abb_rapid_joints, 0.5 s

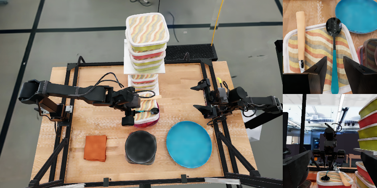R joints -2 1 0 22 -2 0, 3 -235 289, 0 94 35, 100 0 1, 80. L joints -2 94 73 -29 0 0, -19 21 196, -2 -65 -76, -100 4 -1, 25. Camera -256 16 968, 38 -2 -92, -4 -100 0
T_ROB_R: MoveAbsJ [-2.1,1.3,0.3,21.5,-2.3,0.1], vmax, fine, tool0;
T_ROB_R: g_MoveTo 79.8;
T_ROB_L: MoveAbsJ [-2.3,93.6,72.8,-28.7,-0.2,0.2], vmax, fine, tool0;
T_ROB_L: g_MoveTo 25.2;

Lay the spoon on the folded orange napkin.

T_ROB_L: MoveAbsJ [-2.3,95.4,75.1,-30.2,0.3,-0.2], vmax, fine, tool0;
T_ROB_L: g_MoveTo 25.3;
